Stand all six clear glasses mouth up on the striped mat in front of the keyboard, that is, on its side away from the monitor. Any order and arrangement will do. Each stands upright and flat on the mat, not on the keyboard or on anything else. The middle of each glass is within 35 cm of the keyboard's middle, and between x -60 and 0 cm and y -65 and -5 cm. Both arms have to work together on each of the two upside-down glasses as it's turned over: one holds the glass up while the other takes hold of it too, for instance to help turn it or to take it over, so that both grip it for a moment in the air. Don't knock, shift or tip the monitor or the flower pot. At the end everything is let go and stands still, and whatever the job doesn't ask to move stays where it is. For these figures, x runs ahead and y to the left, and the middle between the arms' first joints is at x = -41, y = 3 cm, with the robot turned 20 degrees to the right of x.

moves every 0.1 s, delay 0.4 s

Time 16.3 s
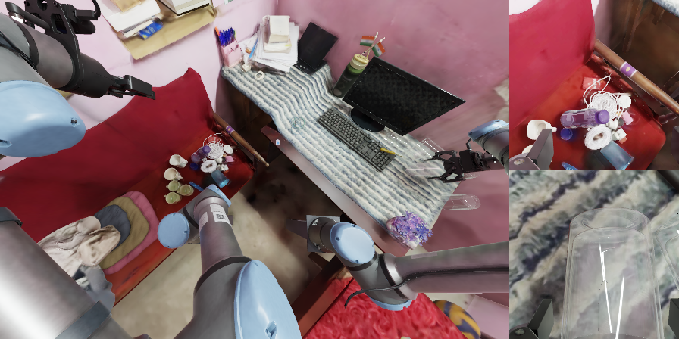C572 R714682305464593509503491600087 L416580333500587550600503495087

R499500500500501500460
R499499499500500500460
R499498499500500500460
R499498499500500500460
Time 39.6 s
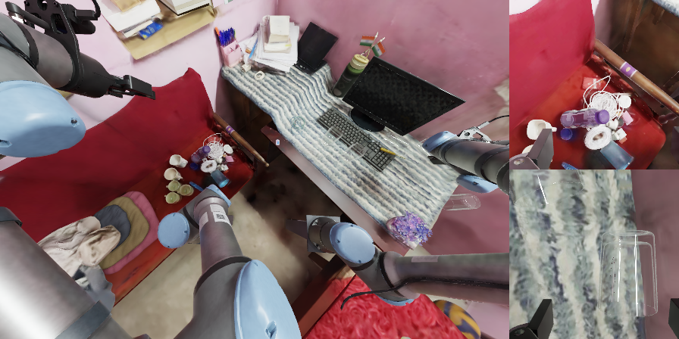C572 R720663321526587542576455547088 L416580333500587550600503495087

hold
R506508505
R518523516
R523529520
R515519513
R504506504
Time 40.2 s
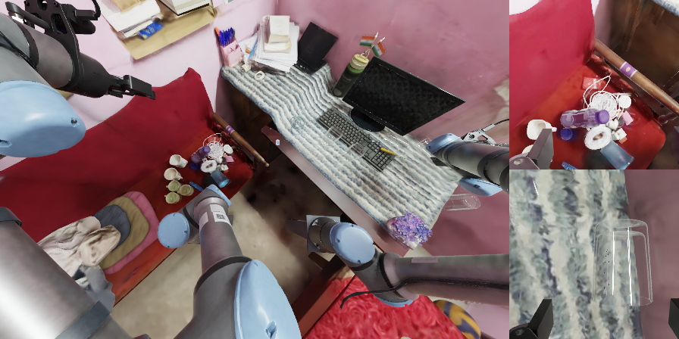C572 R721663321526587542576454547088 L416580333500587550600503495087

hold
hold
hold
R502503502
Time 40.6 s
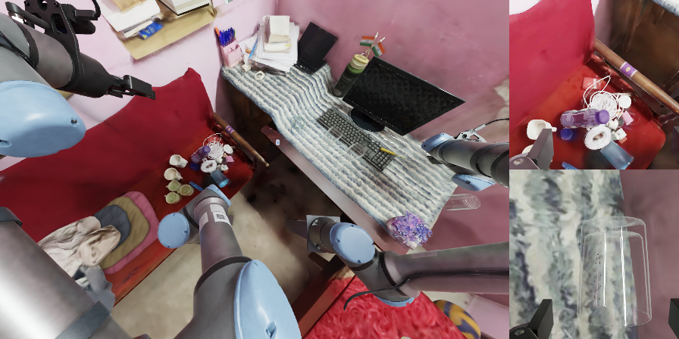C572 R727671326526587542576454547088 L416580333500587550600503495087

R505506504
R507509506
R507510506500501500500
R507511506
R507512505
R506512505
R506512504
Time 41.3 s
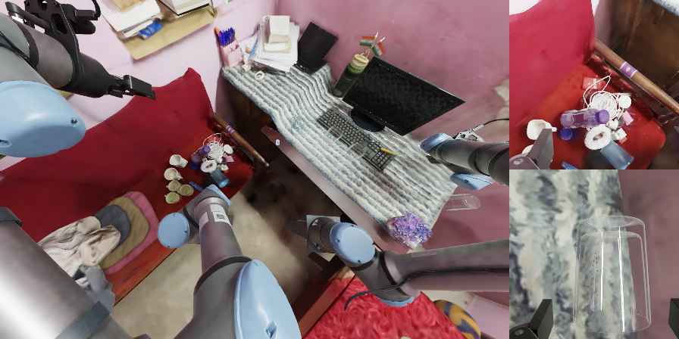C572 R729673328526587542576454547088 L416580333500587550600503495087

R506511503
R506511503
R504509502
R504508502
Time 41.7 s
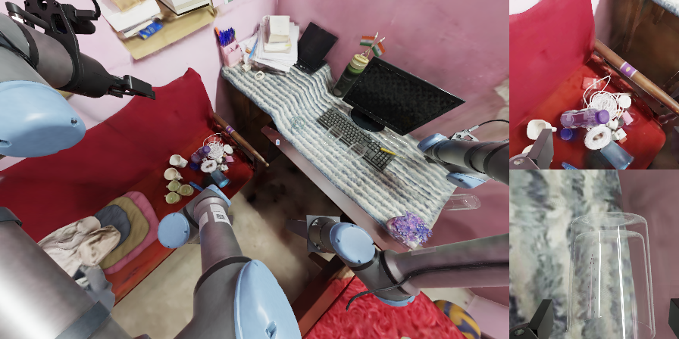C572 R731678330526587542576454546088 L416580333500587550600503495087

R503505501
R502504501
hold
hold
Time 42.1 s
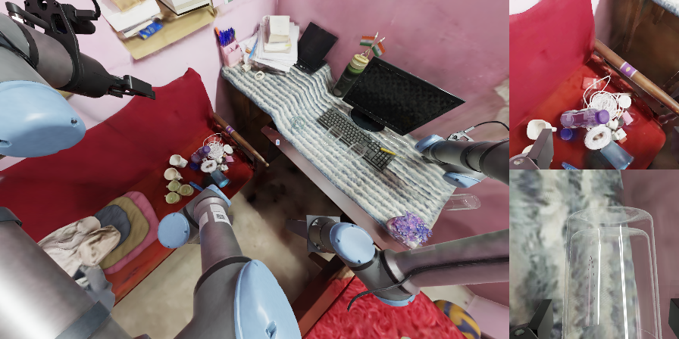C572 R733682331526587542576455546088 L416580333500587550600503495087

R500500500500500500460
R500499500500500500460
R500499500500500500460
R500499500500500500460
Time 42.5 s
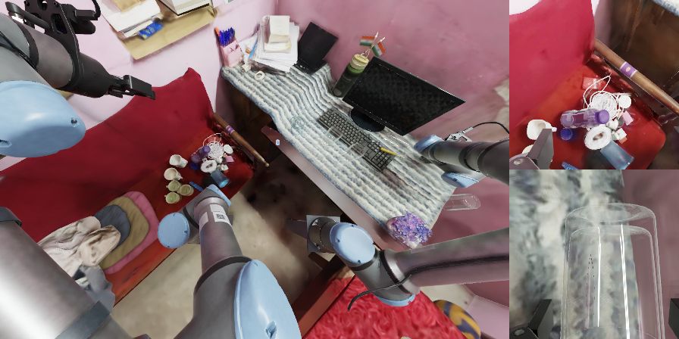C572 R733682331526587542576454546088 L416580333500587550600503495087

R500499500500500500460
R500498500500500500460
R500493499
R499488499
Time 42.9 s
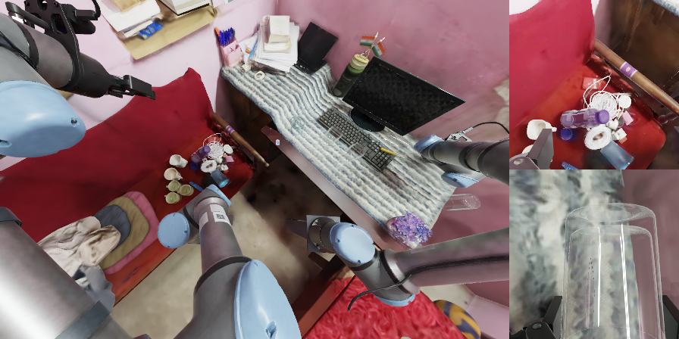C572 R733682331526587542576454546073 L416580333500587550600503495087

R496476498500501501490
R492468497
R479462494499504507490
R468462493498507511490
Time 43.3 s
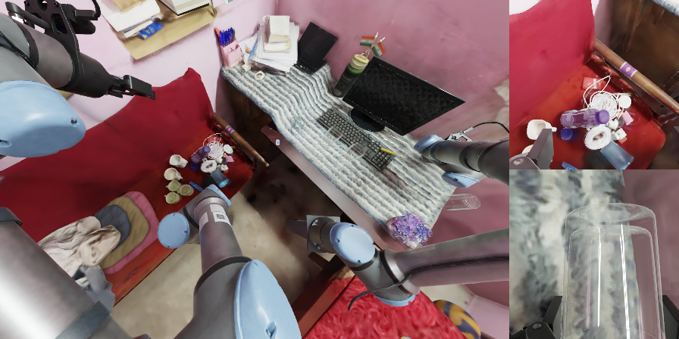C572 R733681330526587542576455546073 L416580333500587550600503495087

R458463493497510516490
R455465493497511517490
R453467493497511518490
R453467493496511518490
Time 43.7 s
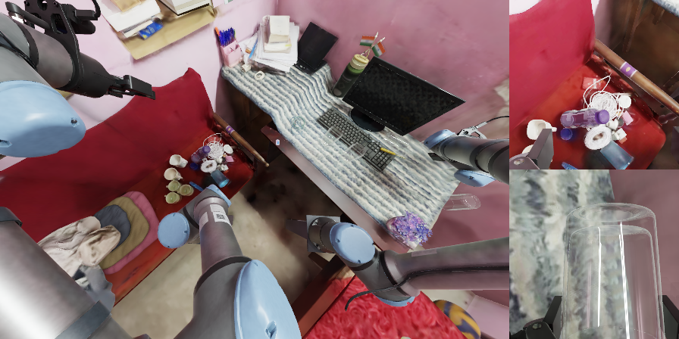C572 R725667328520590539583464542073 L416580333500587550600503495087

R452467493496511519490
R453465494496511519490
R454466494497511518490
R455466494497511517490
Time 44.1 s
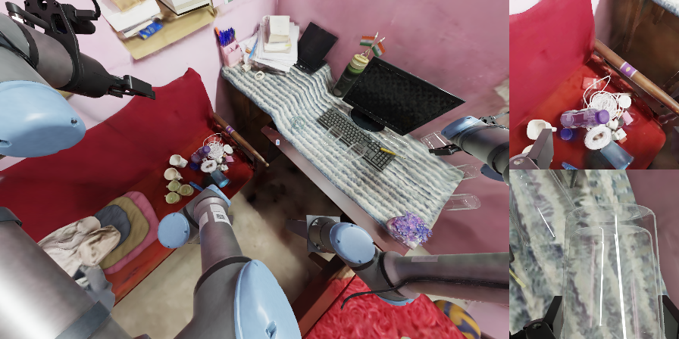C572 R707656325503595532594486531073 L416580333500587550600503495087

R460471495497510515490
R466474496498509513490
R481485498499505507490
R492492499500502503490
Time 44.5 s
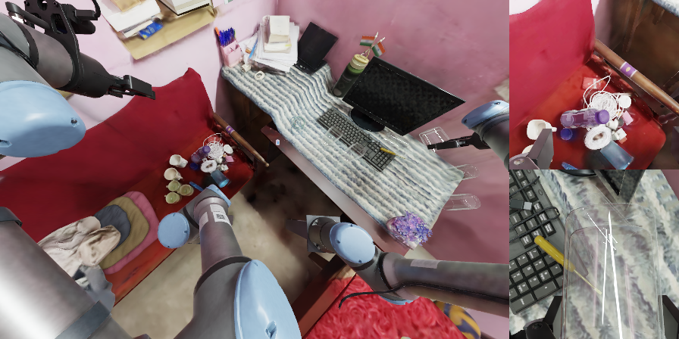C572 R692645323487595529598508519073 L416580333500587550600503495087

hold
hold
hold
hold
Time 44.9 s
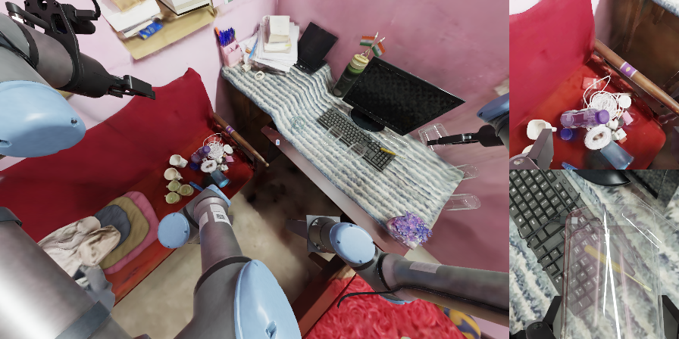C572 R684639322478594528598519511073 L416580333500587550600503495087

R498502500500501501490
R490508497498504505490
R479518493494508511490
R466528488490513518490
R456535485486517523490
R448537481483520526490
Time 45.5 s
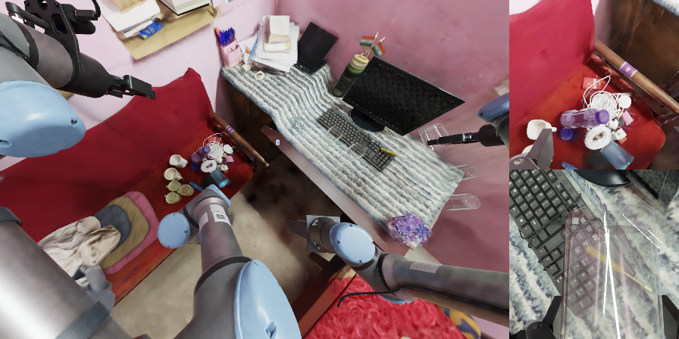C572 R682640321476593528597523508073 L416580333500587550600503495087

R441536478479523529490
R436533475475525531490
R434529474471526532490
R433524473468526531490
